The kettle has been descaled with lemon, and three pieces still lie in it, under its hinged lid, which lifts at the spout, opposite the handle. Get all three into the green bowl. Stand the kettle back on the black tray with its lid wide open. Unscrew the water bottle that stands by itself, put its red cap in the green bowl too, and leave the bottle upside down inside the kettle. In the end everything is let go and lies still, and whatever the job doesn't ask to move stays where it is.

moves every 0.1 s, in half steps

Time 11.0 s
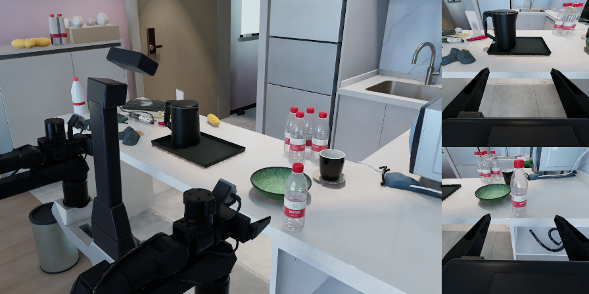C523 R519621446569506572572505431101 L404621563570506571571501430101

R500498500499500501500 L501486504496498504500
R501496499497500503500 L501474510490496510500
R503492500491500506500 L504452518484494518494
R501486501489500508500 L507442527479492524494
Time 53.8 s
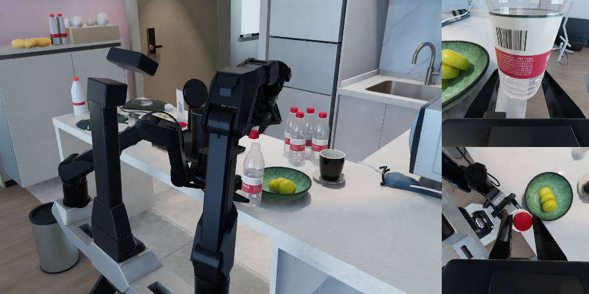C523 R525596507488578561598498522030 L527645503583506445445497417062

R503512500496464504490 L506460503499508487490
R504504499496480504490 L504462501499506487490
R504496501496496504490 L504462501499502487490
L504464501499502487490
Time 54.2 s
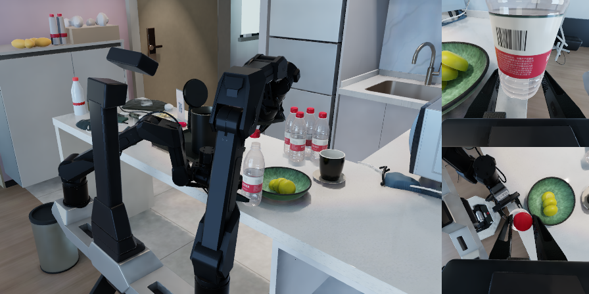C523 R525595507481579559594499533030 L527645503582505443443496418062

R500498500 L504462501499502487490
R500498497 L504462501499500487490
R499496499 L504468501499500490490
R500496500 L503476500
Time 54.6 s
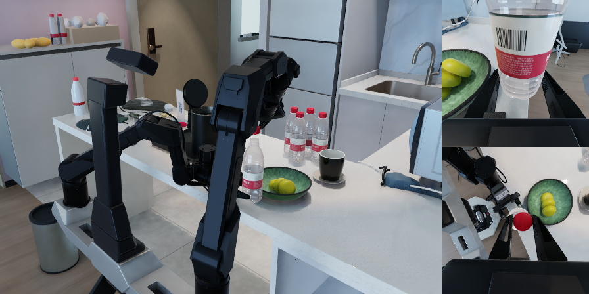C523 R525592507481578559594498533030 L527642503582502442442499418062

R500500500 L500488500
R500504500 L500494500
R500510500
R500510500
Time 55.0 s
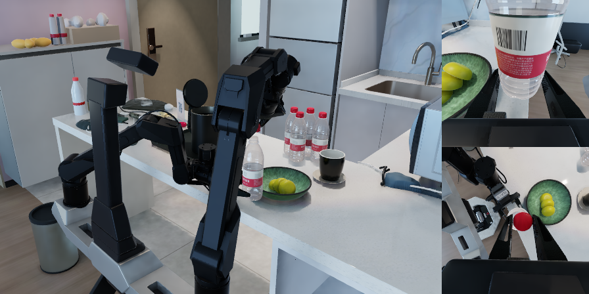C523 R525591507481578559594498533030 L527640503582501442442499418062

R500512500
R499512499
R499508499
R500506500
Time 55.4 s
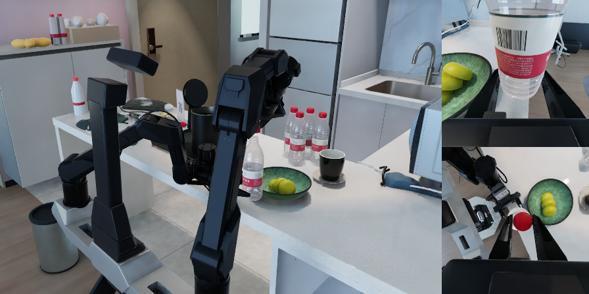C523 R525592507480579558594499533030 L527640503582501442442499418062

hold
hold
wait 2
R516500501500514500490 L496498507500498500490
R530500504500528500490 L489496514500496500490
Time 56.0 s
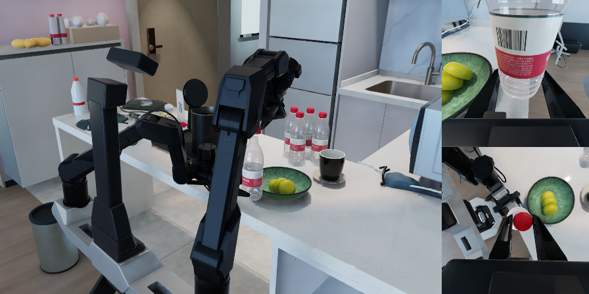C523 R527593508482579559596501527030 L527640504582501442442499418062

R538500507501532499490 L477488534500490500490
R538498507501530499490 L470482549500484500490
R534506509501528499490 L474472559497482500490
R531512511501526499490 L480464562496484499490
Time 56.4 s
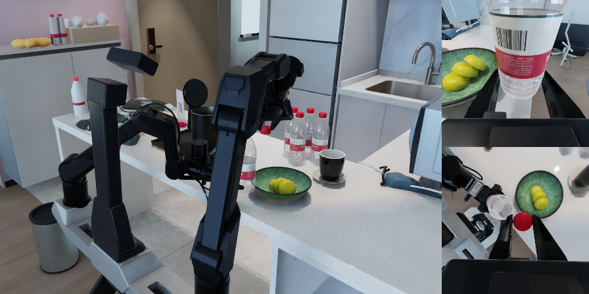C523 R534594509495579561600501506030 L522638513586501450450498414062

R521524513500524500490 L495458564492486497490
R515532516501520499490 L507456567489486497490
R506544517500516500490 L512458567487486496490
R501550518500514500490 L514458565484486496490
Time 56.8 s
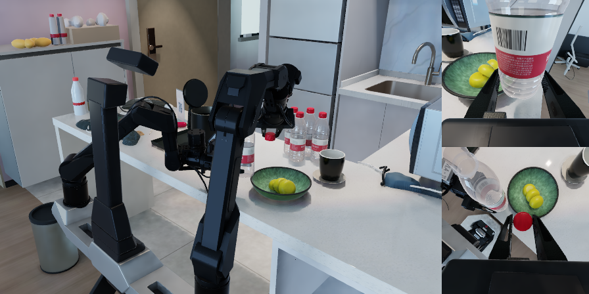C523 R538601512505579561600501492030 L523630525590496457457489410062

R500554520500512500490 L512458567484486496490
R498554518500512500490 L512456567483484494490
R497554520499512499490 L512456569480482494490
R497556520499512499490 L511458568480482494490
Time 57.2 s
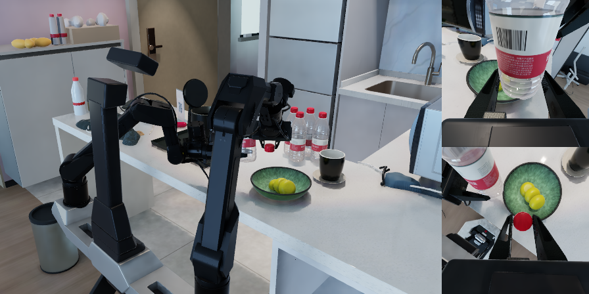C523 R538611516511579561598500482030 L526623537594490468466477409062

R498556521500512500490 L508460568480480494490
R498560521499512501490 L507460569477478494490
R498560521499512501490 L504460569475476494490
R498558521500512500490 L502460568472474494490
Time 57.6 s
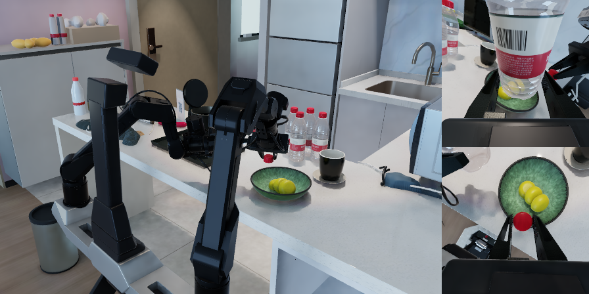C523 R539622520516579560596500473030 L527617551598484486480460411062

R498556521500512500490 L501462564472476494490
R497556520500512500490 L498466558473476493490
R498554518500510500490 L497472557472474494490
R499554516499508501490 L495476552472476494490
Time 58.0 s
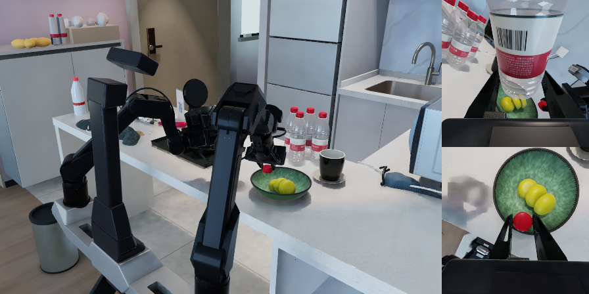C523 R539632524521579558594501465030 L527611563598480507494441419062

R501550516500508500490 L494476548472476494490
R500550514499506499490 L491478545472476494490
R500546511 L491480542472476497490
R500544511500502500490 L491482540472476497490
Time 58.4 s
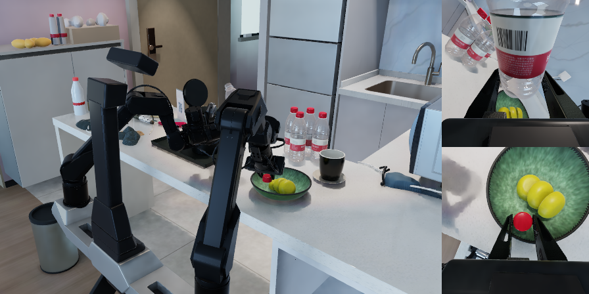C523 R540642526523579557593500462030 L526609573594482529506424435062

R503540508 L490480535472476494490
R503542508 L490482532472476494490
R503540508 L490486527473478496490
R503538506 L490488521475480497490
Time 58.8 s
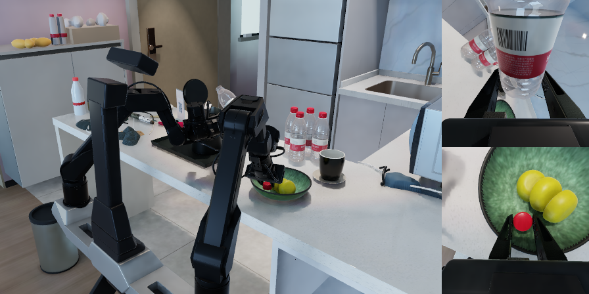C523 R540649528523579557592500462030 L524607581587488548513412454062

R501524504 L493488513484488499490
R501510501 L493488513486488497490
L493492516483486497490
L493496516484486499490
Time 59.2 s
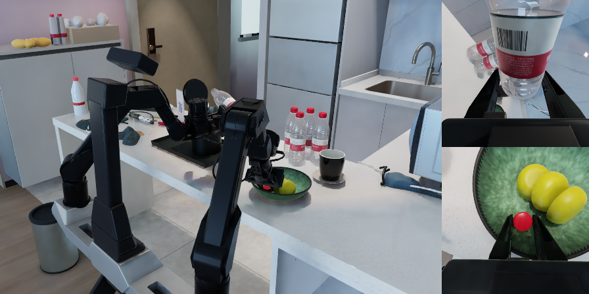C523 R540652528523579556592500462030 L522606584582493557515407468062

L496494507492492500490
L496494504492492500490
L494496508487490499490
L493496510487488499490
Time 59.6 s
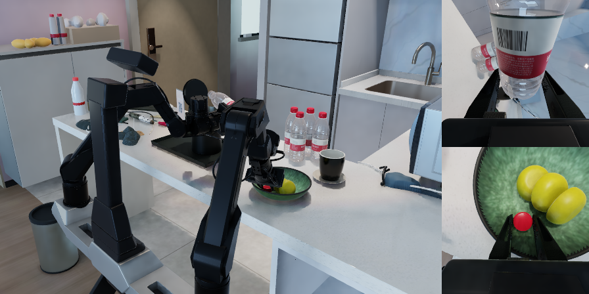C523 R540652528523579557592500462030 L521606586578498563516404477062

L493496513487488499490
L497496506492492500490
L500496500
L500498497
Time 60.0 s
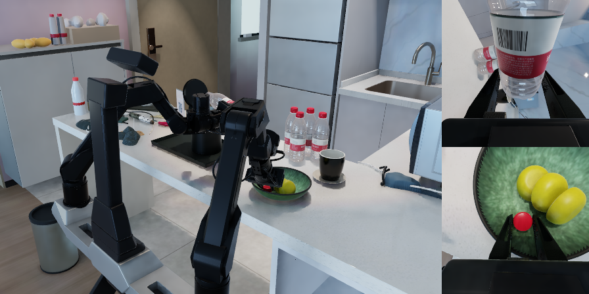C523 R541652528523579557592500462030 L520605588575501566516403483062

hold
hold
hold
R500500500500500500514 L500496500496500496490
R500498500500500500513 L497492503492500491490
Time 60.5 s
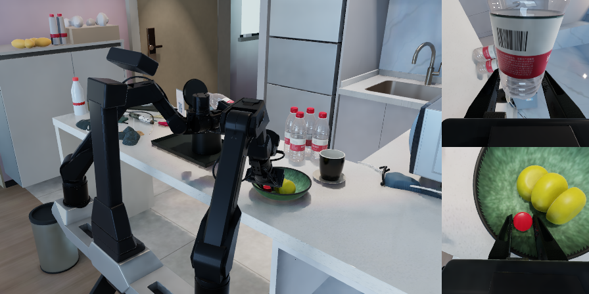C523 R541652528523579557592500462036 L520605588575501567514402485062

R500496500500500500512 L496480507480500483490
R500492500 L494472511475500477490
R497484497 L493466513475500474490
R496478493 L491464517473500473490
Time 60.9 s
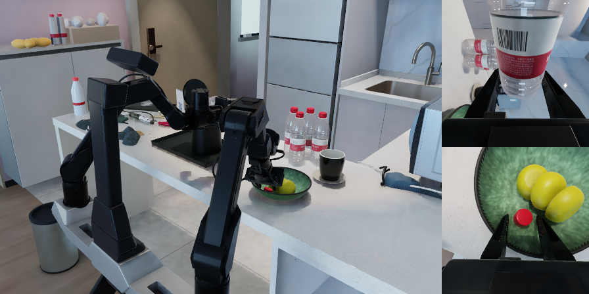C523 R540651527523579556592500462043 L519601589575502566498400504062

R494458489 L489466517475500474490
R492446483 L486466520475500474490
R490436482 L483466523475500474490
R489436480 L481466524473500476490
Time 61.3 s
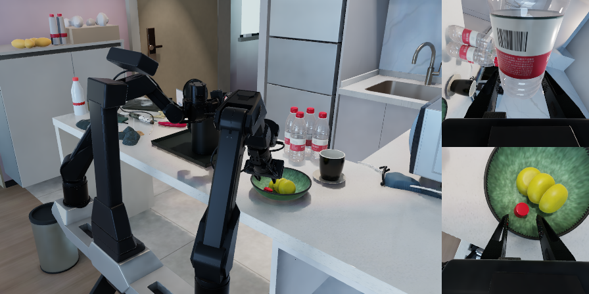C523 R539641523523579556592500461043 L517596592575502566481405524062

R489436480 L479466527473498476490
R489436480 L477466528475498474490
R489436480 L474472531473500473490
R487438479 L472478534473500473490
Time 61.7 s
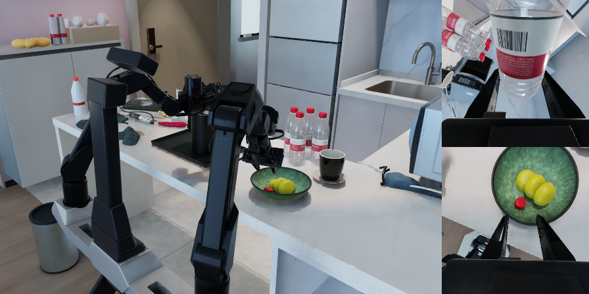C523 R537630518523579556592500461043 L513591597575501566463418543062

R492460489 L467486538473498476490
R496482499 L466492539475498477490
R497498503 L464502541473500479490
R496502501 L464510541472500477490
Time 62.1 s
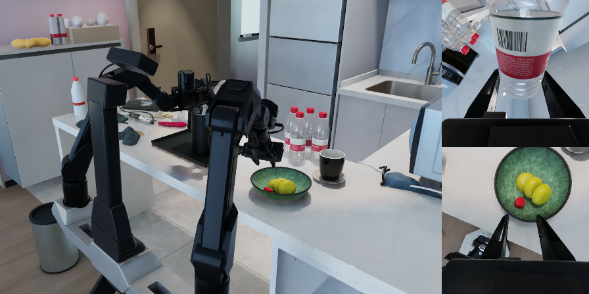C523 R537626517524579557592500461043 L506587604575499566449436557062

R497500503 L462524544470498479490
L462534544470500479490
L464544541472500480490
L466552539473500484490
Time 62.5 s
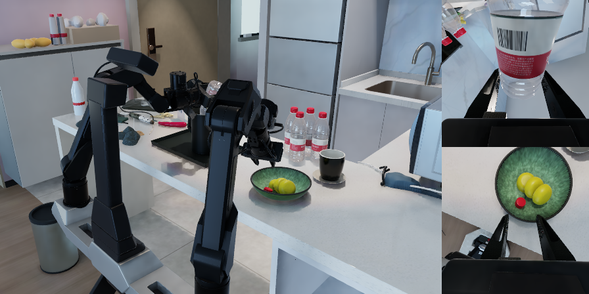C523 R536626517524579557592500462043 L498590613574499567438458567062

L473558532479502490490
L479558527484502493490
L487542518490500496490
L493546513493500499490
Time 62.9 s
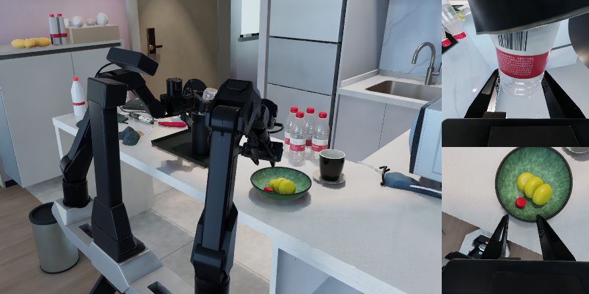C523 R536626517524579557592500462043 L495598617574500567437468571062

L496540510
L494536508496500499490
L497532506
L499528501
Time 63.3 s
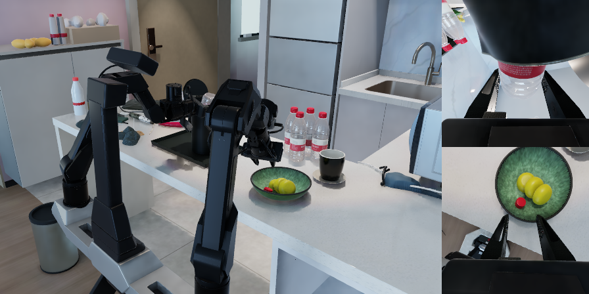C523 R536626517524579557592500462043 L494603619574501567436470571062

L500522500
L501524499
L503526500497502500490
L503528500
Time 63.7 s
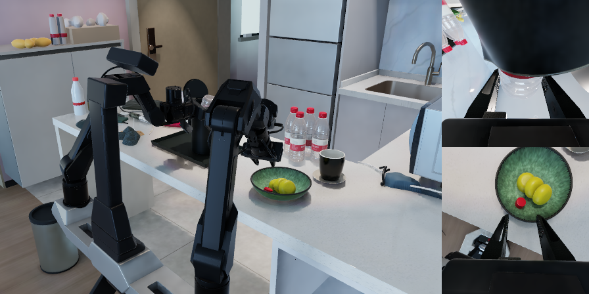C523 R536626517524579557592500462043 L494605619574500567436471571062

L503526497
L503520497
L501514496
L503512494
